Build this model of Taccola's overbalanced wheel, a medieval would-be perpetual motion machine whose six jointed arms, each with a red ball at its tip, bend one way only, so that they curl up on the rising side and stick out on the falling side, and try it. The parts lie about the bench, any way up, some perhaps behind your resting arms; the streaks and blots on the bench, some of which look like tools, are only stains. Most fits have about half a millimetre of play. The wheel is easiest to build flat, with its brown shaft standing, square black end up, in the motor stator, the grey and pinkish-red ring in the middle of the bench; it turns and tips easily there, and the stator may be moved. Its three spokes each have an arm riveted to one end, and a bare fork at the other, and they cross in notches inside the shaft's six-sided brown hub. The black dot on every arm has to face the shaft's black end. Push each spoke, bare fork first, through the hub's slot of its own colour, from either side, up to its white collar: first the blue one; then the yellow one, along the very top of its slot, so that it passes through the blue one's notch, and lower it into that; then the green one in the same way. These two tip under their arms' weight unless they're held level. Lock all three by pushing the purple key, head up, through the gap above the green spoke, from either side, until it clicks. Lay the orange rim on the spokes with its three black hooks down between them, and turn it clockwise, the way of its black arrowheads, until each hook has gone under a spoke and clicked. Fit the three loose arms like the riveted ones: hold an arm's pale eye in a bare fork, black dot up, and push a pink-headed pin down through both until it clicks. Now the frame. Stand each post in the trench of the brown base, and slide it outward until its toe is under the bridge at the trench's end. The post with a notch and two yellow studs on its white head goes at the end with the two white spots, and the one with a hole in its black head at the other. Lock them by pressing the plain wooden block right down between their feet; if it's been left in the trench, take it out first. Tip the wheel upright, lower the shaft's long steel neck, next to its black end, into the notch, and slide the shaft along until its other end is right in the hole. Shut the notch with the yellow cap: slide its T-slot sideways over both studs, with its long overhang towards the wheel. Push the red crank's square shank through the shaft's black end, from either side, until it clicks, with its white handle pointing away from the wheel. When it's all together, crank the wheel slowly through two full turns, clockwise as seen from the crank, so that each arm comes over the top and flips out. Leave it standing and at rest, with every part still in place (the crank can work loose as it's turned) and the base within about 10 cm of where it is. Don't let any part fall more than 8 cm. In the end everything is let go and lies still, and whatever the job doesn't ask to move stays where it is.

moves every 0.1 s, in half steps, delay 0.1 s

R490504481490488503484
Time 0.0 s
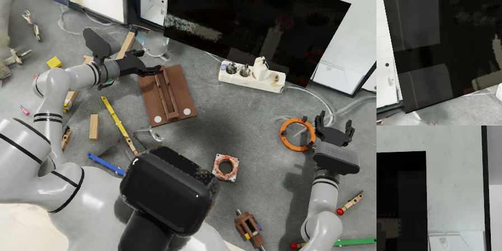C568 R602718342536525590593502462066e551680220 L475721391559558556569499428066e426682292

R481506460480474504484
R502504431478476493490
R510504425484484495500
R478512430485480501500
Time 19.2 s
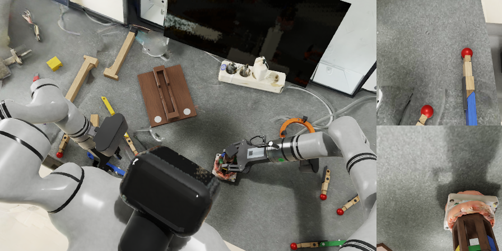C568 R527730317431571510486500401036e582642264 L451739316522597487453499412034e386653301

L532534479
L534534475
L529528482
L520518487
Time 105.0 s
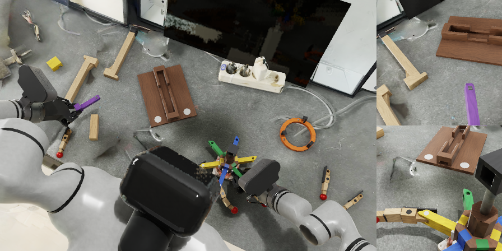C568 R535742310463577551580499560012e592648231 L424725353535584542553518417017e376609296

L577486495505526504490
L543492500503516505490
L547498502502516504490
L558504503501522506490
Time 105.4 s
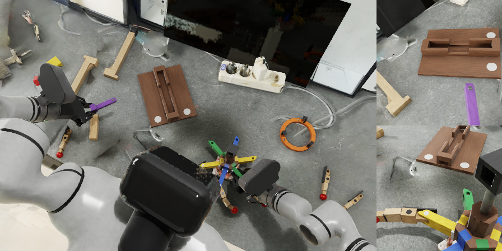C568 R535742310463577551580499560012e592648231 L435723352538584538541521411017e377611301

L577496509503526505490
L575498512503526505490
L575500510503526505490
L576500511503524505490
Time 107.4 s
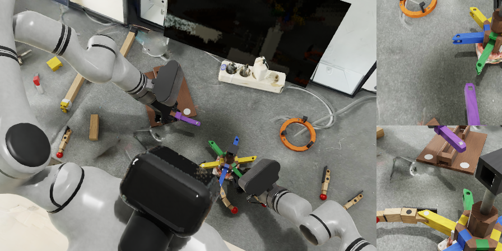C568 R535742310463577551580499560012e592648231 L495723346542591501464518408017e419614347

L548518483488530504490
L565512481485532501490
L557516474483534502490e553570506
L543520475482532500490e555572500
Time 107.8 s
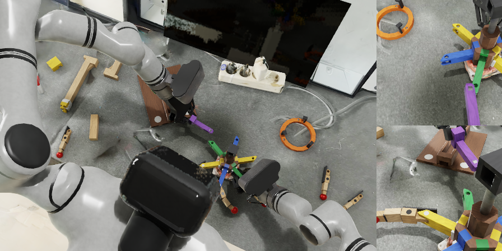C568 R535742310463577551580499560012e592648231 L506726345539591486444511418017e428622349

L537522471482532500490
L520514478488518502490
L520510478486520499490
L515516485486530499490
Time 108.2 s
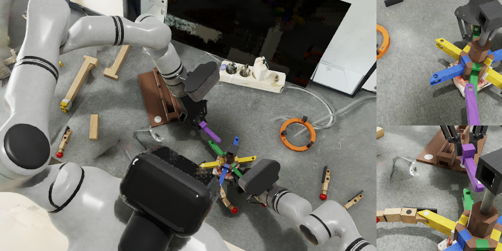C568 R535742310463577551580499560012e592648231 L511729342534589470429504430017e439632349

L516512483488518499490
L515508474493508499490
L509510484
L507512487
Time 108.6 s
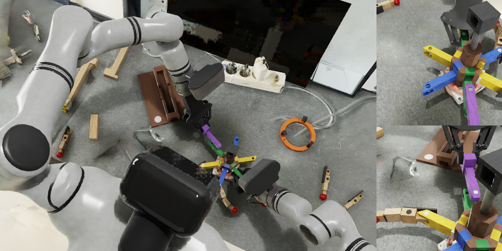C568 R535742310463577551580499560012e592648231 L514731339531587462422500438017e447638347

L506512490499504498490
L508510489
L508510489
L507506492
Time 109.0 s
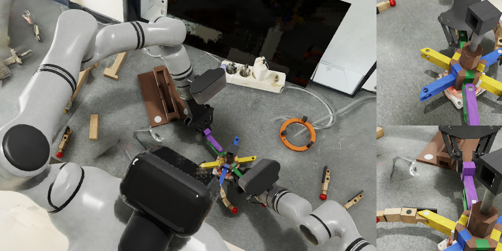C568 R535742310463577551580499560012e592648231 L515734337531587461421500439017e449639346

L503504496
hold
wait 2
L501502497500502500490
L500502496501504502490
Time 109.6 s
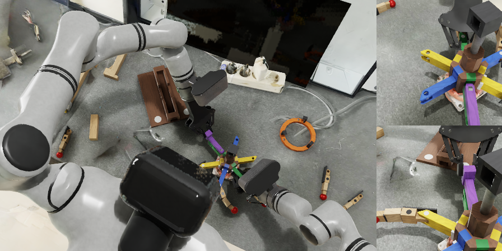C568 R535742310463577551580499560012e592648231 L516734337531587460421500439018e449640346

L504500491
L509498486
L512498484
L512498484
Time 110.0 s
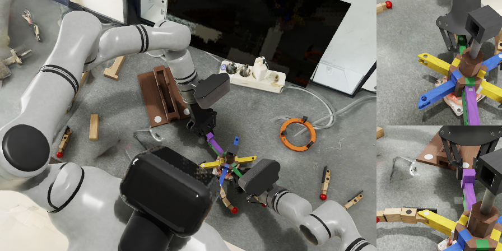C568 R535742310463577551580499560012e592648231 L517734335529587461420500440018e450640346

L513498482
L515496481498500496490
L515496481
L513496482
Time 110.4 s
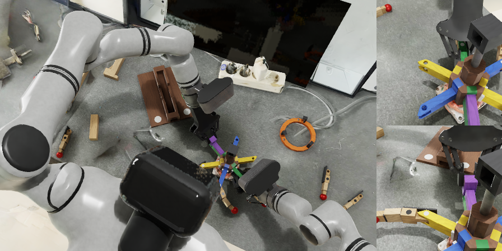C568 R535742310463577551580499560012e592648231 L519734332530587461420500440018e451639346

L515496481
L516496480
L516496480
L516496480
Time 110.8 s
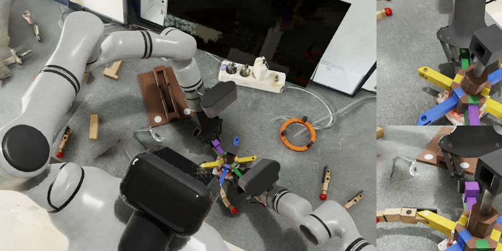C568 R535742310463577551580499560012e592648231 L521734329530587461420500440018e451640346

L515496478
L515496478
L510496485
L511496487
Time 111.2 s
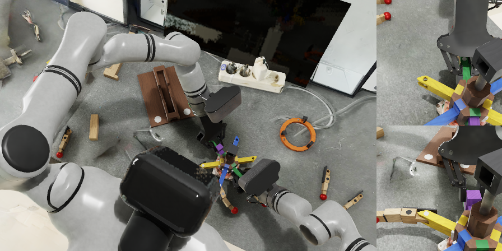C568 R535742310463577551580499560012e592648231 L523734326530587461420500440018e452640345

L512496484
L512496484
L515494481496502497490
L515492478
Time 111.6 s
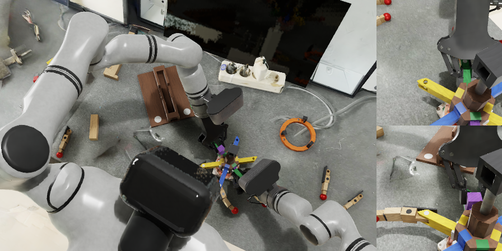C568 R535742310463577551580499560012e592648231 L524734325530587461420500440018e453639345

L513492482
L510492485
L510492488
L510492488
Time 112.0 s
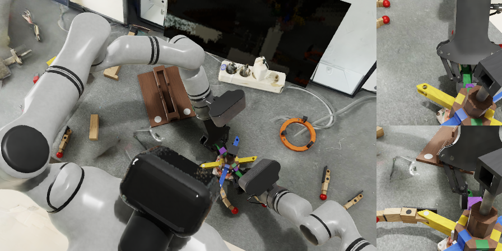C568 R535742310463577551580499560012e592648231 L525734324530587461420500440018e454640345

L508492489
L508494489
L510494488
L510492488
L507492487
R498500501498500501514 L503496494
R498500501498500501512 L500500500500500500490
R498500501500500500509 L501500497500500500514
L502498499500500500508
